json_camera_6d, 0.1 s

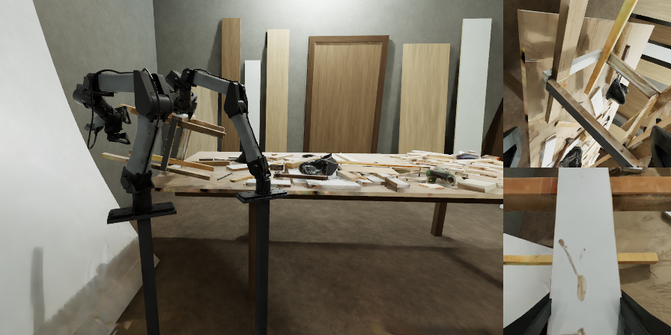R -333 -253 1255, -21 52 83, 96 27 7, 45. L -501 -143 1011, 15 43 89, -17 -88 45, 98. Camera 333, 1 -98 -20
{"right": {"position": [-0.333, -0.253, 1.255], "rotation": [0.190, -0.812, 0.552, 0.959, 0.274, 0.073], "gripper": 0.045}, "left": {"position": [-0.501, -0.143, 1.011], "rotation": [-0.973, 0.222, 0.055, -0.174, -0.876, 0.451], "gripper": 0.098}}

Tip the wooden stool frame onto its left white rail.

{"right": {"position": [-0.315, -0.241, 1.274], "rotation": [0.075, -0.883, 0.463, 0.997, 0.079, -0.010], "gripper": 0.001}, "left": {"position": [-0.501, -0.143, 1.011], "rotation": [-0.973, 0.222, 0.056, -0.174, -0.876, 0.450], "gripper": 0.098}}
